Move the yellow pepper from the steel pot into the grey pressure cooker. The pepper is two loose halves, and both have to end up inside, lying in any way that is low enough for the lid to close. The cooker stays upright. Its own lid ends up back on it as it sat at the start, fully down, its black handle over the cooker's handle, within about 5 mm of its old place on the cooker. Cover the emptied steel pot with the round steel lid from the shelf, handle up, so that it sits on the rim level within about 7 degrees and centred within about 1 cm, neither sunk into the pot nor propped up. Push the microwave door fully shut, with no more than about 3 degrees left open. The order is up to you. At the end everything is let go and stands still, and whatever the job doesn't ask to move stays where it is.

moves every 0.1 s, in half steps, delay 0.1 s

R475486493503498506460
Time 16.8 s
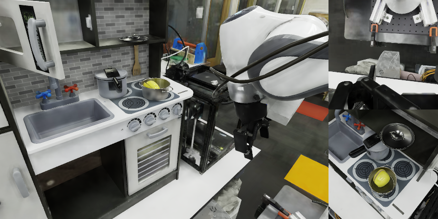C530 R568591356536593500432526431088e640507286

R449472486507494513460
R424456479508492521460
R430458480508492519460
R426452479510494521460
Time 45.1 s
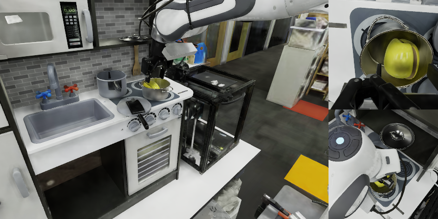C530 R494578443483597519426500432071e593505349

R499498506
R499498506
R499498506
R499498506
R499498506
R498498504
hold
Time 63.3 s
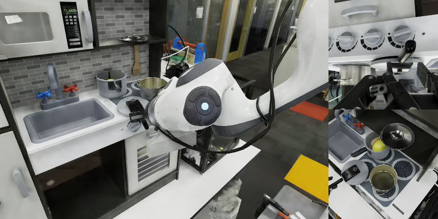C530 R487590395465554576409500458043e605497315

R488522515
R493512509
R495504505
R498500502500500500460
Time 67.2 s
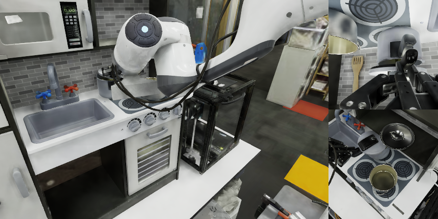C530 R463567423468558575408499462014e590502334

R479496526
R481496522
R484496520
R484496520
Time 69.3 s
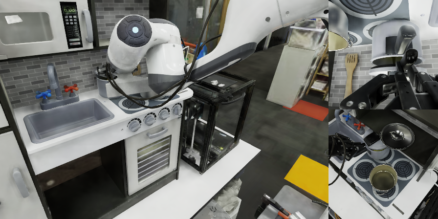C530 R459568428468557576408501461014e586505339

R500504500
R498508498
R498514498
R500518498498500498490
R500518498
R500518498
R500516498
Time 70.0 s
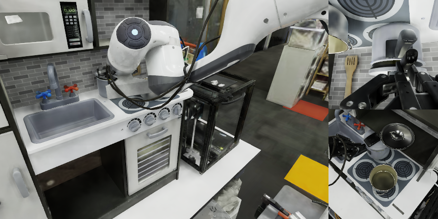C530 R459570428468558575408501461014e585505339

R500514498498500498490
R500510498
R500506496
R500504496
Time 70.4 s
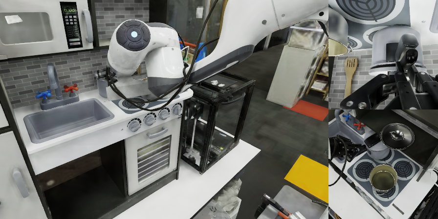C530 R459571428469558575408502460014e585505340

R500506496
R500506496
R500506496
R500504496
R500504496
R500504496
R500504496
R500504496
R500506496
R500504496
R500504496498500500522
R500504496498500500522
R500504496498500500522
R500504496498500500512
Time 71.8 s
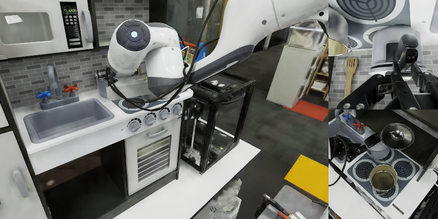C530 R459571428469558575408502460033e585505340

R500504496
R500504496
R500504498
hold
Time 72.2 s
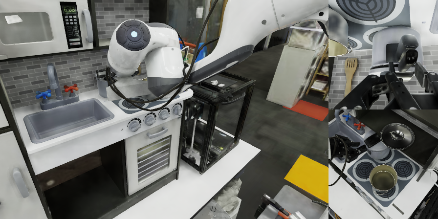C530 R459572428469559575408502460036e585505340

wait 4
R508460487500502500500
R517420474500504500500
R535386496504518500494
R550366522508530501494
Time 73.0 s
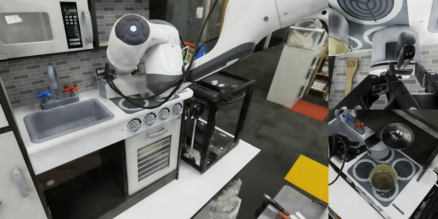C530 R459568427470560574408501462035e586505338

R559368547510538501500
R559378565510542501500
R553388577510544501500
R548394584508544501500
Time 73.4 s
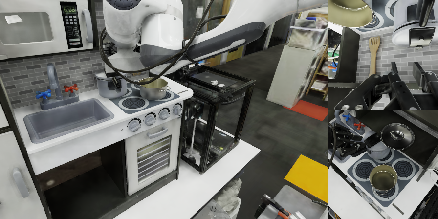C530 R470546434488556582402503483030e588503335

R527418582506532503500
R507444577504520502500
R496466568502512502500
R493478560500508500500
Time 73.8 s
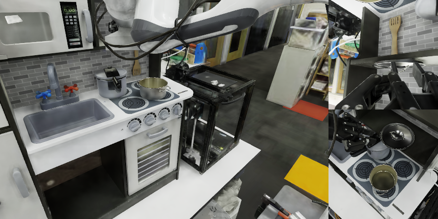C530 R475536444499554584400503496030e585505338

R492480549
R493480539
R494480532502504502500
R494482530
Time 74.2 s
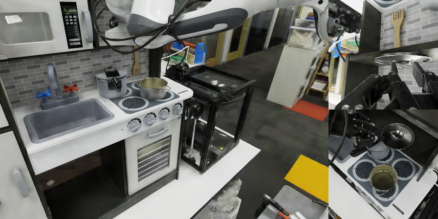C530 R475535449500554584400504498030e582507341

R496486530
R496488530
R498488532
R497488526
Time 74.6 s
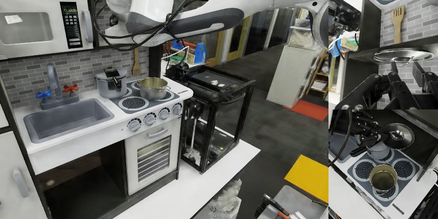C530 R475534452501554584400503499030e581508343

R498490520
R498490516
R498490514
R499490512
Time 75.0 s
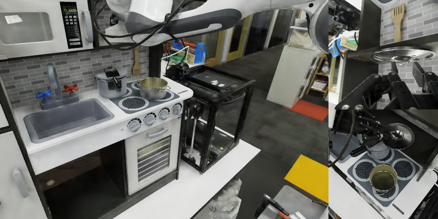C530 R474534453501554584400503499030e581508343

R499490512
R499490512
R499490512
R499490512
R501490512
R501490512
R501492510
R499494508
R499494508
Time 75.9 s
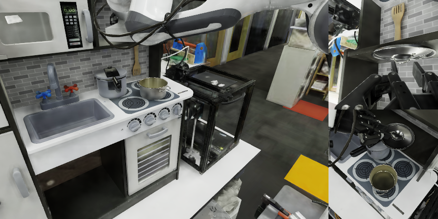C530 R474533454501554584400503499030e580509344

R499494508
R499494508
R499494506
R499494506
R501496506
R502496504
R502496504
R502496504
R502496504
R500496504
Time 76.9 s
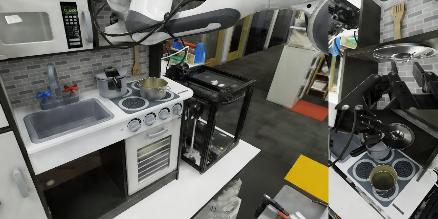C530 R474533454501554584400503499030e580509344

hold
hold
hold
hold
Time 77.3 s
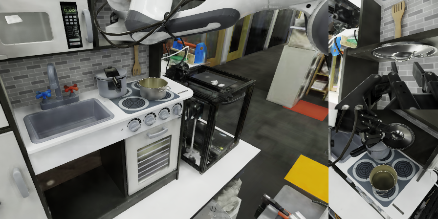C530 R474533455501554584400503499030e580509344

hold
R497502522500502502500
R495506544499504506500
R495510558499506506500
R493514562499506508500
R492518549497504506500
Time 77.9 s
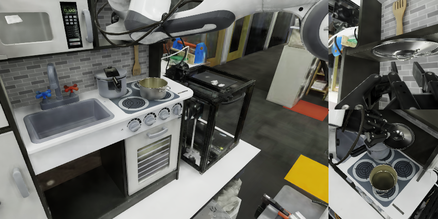C530 R475533460502553584400501502030e578511347

R492518535
R492516519
R495514509498500502500
R495506505
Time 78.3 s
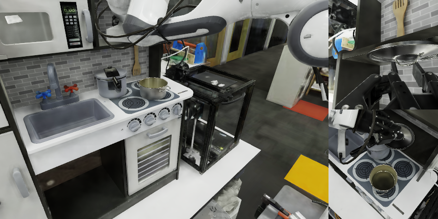C530 R474537465503554584400501504030e575514350

R498502504
R498500502498500502471
R498500502498500502471
R500500502498500502474
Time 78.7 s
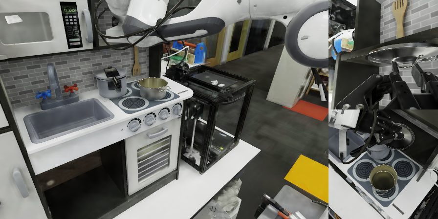C530 R474537465503554584400501504021e575515350

R500502500498500502485
R500504500498500502494
hold
hold
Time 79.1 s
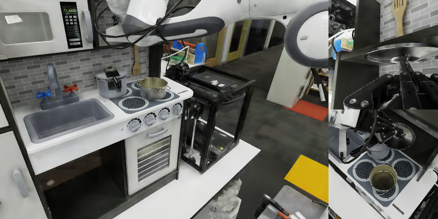C530 R474537465503554584400500504003e575515350

hold
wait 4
R500492496500498502498
R503480492502498502498
R522480468502496502498
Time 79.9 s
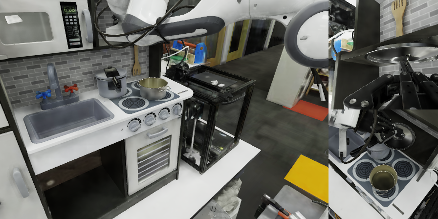C530 R474537465503555583400500504003e576514350

R541478446504494502498
R555480430504492500498
R570484416504490500498
R581490409504490502498
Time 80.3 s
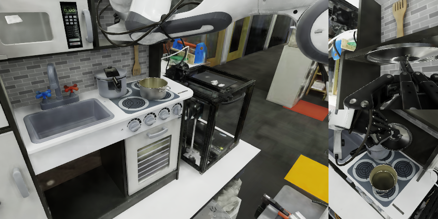C530 R476535461501555583400500502003e579511347

R588494404504490502498
R578500423504494502498
R577520427504492502498
R574540432504488502498
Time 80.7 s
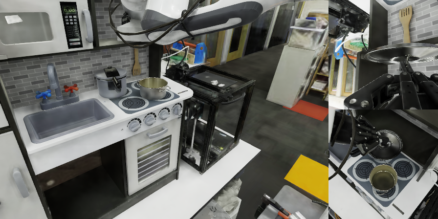C530 R484533449498555583400500497003e590503336

R574552436504486502498
R563568459504488504498
R550578482504488504498
R536588500505486505498
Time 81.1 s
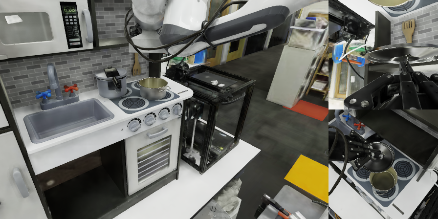C530 R490541444493556583400500492003e596500330

R528568505506490503498
R521568509505490505498
R513568510505488505498
R509572513505486505498
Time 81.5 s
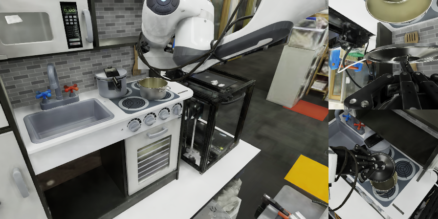C530 R492554446489555583401500487003e598499331

R509568513505488505498
R507560509504490504498
R505550505504492504498
R504540500504494504498
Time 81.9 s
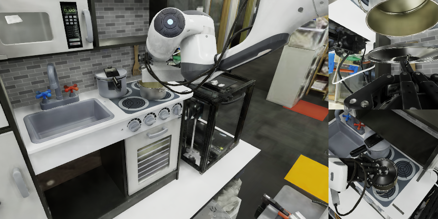C530 R493563449486554583401500483003e597500333

R502526498504494504498
R502522496502496504498
R504518496502496504498
R504520496502496504498
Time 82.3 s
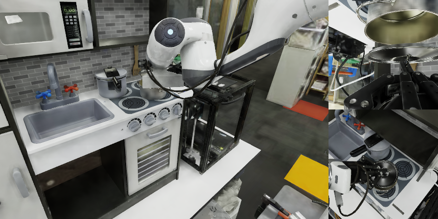C530 R493568449485554583401500483003e596500335

R504520496504496504498
R504522496504496504498
R506522497502496504498
R507518495502496504498
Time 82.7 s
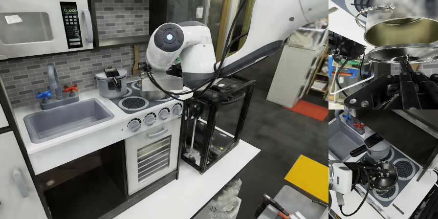C530 R492571450486553583401500483003e595501336

R507512495502494504498
R505506493502494504498
R507502493502496504498
R507502493
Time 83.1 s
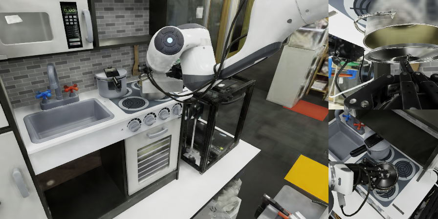C530 R492572450485554583401500483003e595501337

R507502493
R507502493
R507502493
R507502493
R507502493
R509498493
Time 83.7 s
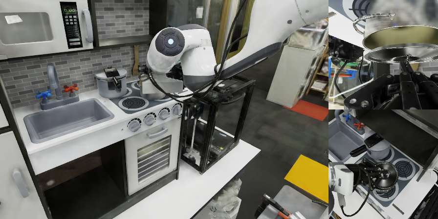C530 R492573450484553583402499482003e595501337

R509496493
R507492495
R505492495
R504492496
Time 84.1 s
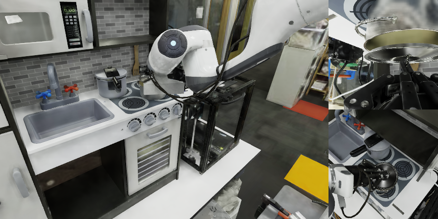C530 R493573450483553583402498481003e595501336

R504494496
R504494496
R502494496
R502494496
R502494496
R502494496
R502494496
R502494496
R502496498
hold
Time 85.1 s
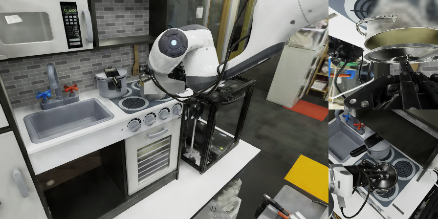C530 R493572449483553583402498481003e596501336

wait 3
R498510502
R496516504498500500498
R493518505
R493520505496500498498
